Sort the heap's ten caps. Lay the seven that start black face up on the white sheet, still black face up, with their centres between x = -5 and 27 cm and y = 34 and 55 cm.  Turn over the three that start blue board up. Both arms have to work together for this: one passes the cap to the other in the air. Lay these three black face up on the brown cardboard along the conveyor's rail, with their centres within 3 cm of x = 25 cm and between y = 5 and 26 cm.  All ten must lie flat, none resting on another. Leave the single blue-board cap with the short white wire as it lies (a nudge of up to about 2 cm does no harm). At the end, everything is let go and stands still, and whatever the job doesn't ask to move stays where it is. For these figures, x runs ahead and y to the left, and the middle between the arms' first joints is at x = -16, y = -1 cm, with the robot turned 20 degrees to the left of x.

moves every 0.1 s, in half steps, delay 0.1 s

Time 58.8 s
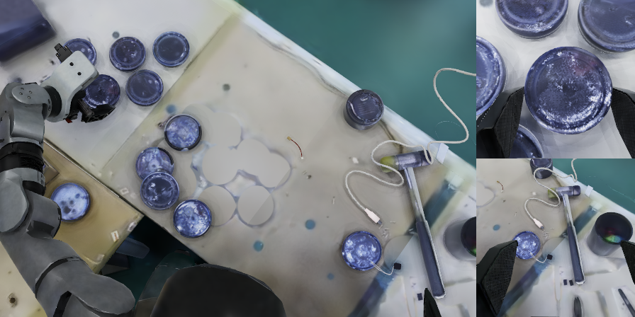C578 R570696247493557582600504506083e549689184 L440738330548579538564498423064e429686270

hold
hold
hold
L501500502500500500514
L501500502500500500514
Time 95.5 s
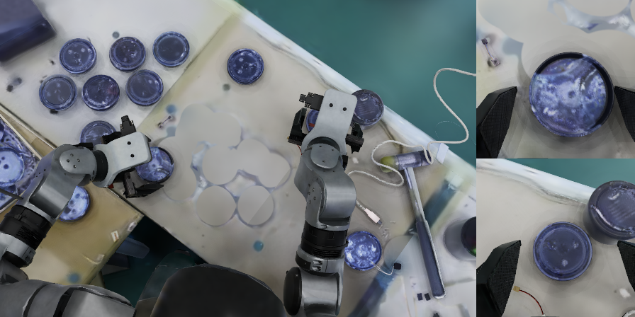C578 R535730316522572566595499470078e524702246 L464740299564575519528500404077e418690249

R495500497 L507502496
R495502497 L507502496499500498462
R495502497 L507502496499500498462
R496502499 L505502496499500498475
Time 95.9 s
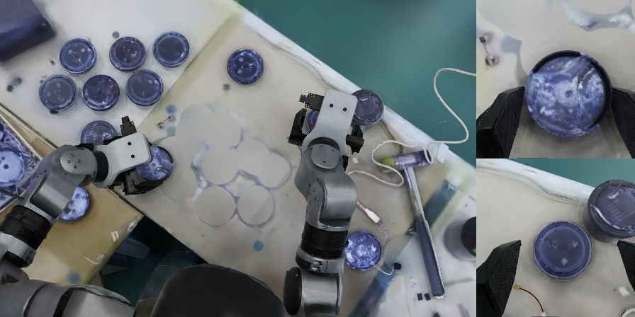C578 R535730316521572566595500470078e524702246 L465740299564575519529500404064e418690249

L505502494499500498476
L503502495499502498476
L501500496499502498476
L501502497
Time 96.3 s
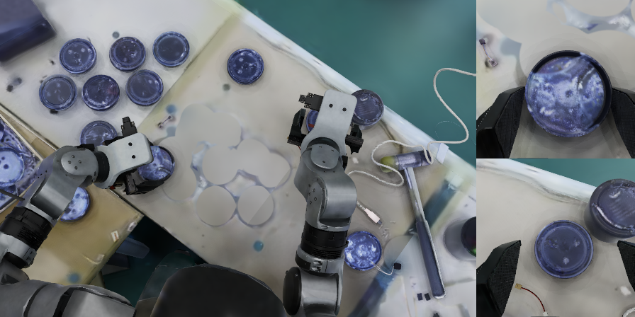C578 R534730316521572566595500470078e524702246 L465740298564574519528500404064e419690249

hold
hold
hold
hold
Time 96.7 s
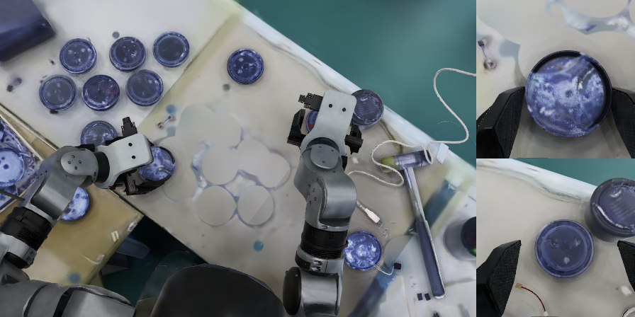C578 R534730316521572566595500470078e524703244 L465740298565574519528500404064e418689249

R500488492511494501500 L502470499497498499490
R500476485523486501500 L504440499496500499490
R495452478541474504500 L535414497481502481490
R491436478554466504500 L570402501467502462490
R485424478562462504500 L587408496453502450490
